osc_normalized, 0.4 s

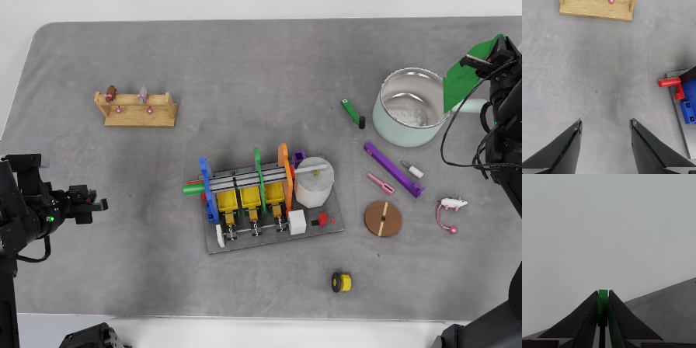R 533 -403 267, 99 -14 -6, -16 -94 -29, 7. L 251 332 214, 59 -9 -80, 2 -99 12, 33. Camera -1 2 866, 41 4 -91, 2 -100 -3

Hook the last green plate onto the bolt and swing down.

[0.094, 0.281, 0.237, -0.046, 0.053, 0.065, 1.00, 0.000, 0.000, 0.000, 0.000, 0.000, 0.000, 0.23]
